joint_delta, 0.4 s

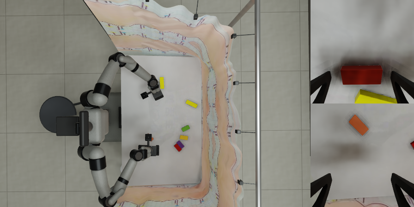R joints -55 72 -74 -141 -6 59 -57, 315 -176 182, 3 0 -100, 100 -1 3, 89. L joints -44 56 -72 -94 -48 -24 -51, 357 223 17, -1 0 -100, -43 90 0, 89. Camera 373 119 1991, -1 1 -100, 100 0 -1

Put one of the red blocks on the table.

R503499497498499503504499 L502497500503501507495428
